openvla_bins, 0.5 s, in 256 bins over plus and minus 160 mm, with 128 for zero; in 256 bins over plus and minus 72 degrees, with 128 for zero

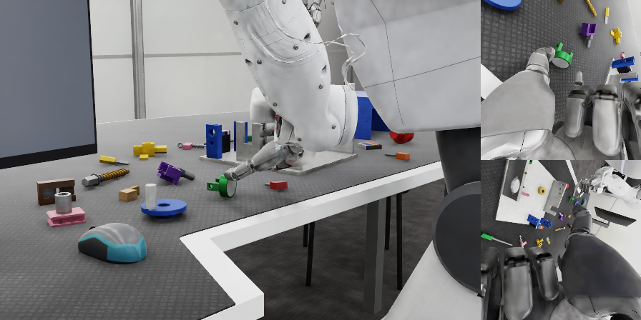R 148 -297 1386, 10 87 -49, 73 -40 -56, 96, tips -67 -43 196, -66 -157 195, -28 -79 94, -8 -80 88, 11 -86 81. L -4 10 940, -85 24 47, 43 -20 88, 53, tips -54 69 193, -55 135 194, -26 85 90, -5 87 85, 13 92 75. Camera 251, 0 -98 -20

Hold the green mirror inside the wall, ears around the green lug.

128 128 128 128 128 128 255 128 128 128 128 128 128 128 128 128 128 128 128 128 128 128 130 133 130 129 128 128 143 128 128 128 128 128 128 128 128 128 128 128 128 128 128 128
